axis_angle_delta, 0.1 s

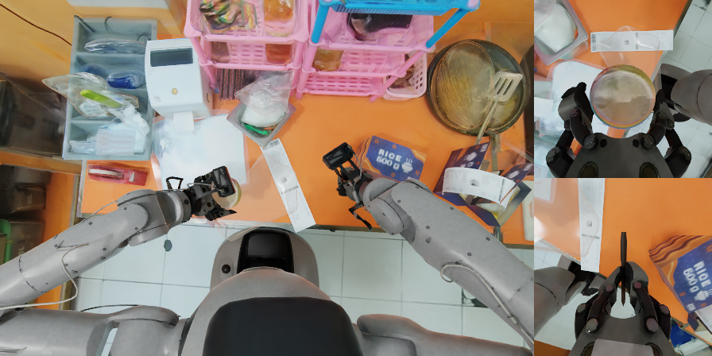R 363 -199 196, 31 21 -93, 58 -81 0, 6. L 308 127 204, 26 -57 -78, -91 -41 -1, 104. Camera 285 13 931, 10 0 -100, 4 -100 0

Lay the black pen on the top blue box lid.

right position: 1.1 -3.0 0.7; rotation: 0.02 0.00 1.00 6.4; gripper: 0.0
left position: -1.5 -3.0 -0.7; rotation: 0.09 0.09 -0.99 5.0; gripper: 9.7
